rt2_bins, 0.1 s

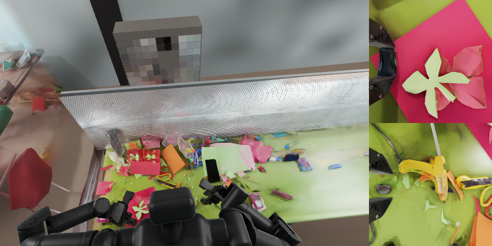R 272 -171 63, 23 39 -89, 85 -52 -1, 39. L 175 285 20, 4 -1 -100, -29 -96 0, 50. Camera -117 -53 1264, 63 -2 -77, -7 -100 -3

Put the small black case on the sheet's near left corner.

0 128 128 128 128 128 128 165 128 128 127 128 128 128 165
